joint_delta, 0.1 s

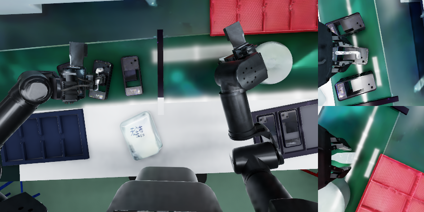R joints -7 -6 15 -92 63 79 71, 388 -249 29, 15 6 -99, 43 -90 1, 56. L joints -15 62 -42 -108 109 53 53, 319 284 74, 17 -2 -99, -12 -99 0, 48. Camera 276 -8 861, -9 5 -99, 0 -100 -5

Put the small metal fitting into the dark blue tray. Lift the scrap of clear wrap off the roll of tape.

R499504500502500499498499 L500500500500500500500499
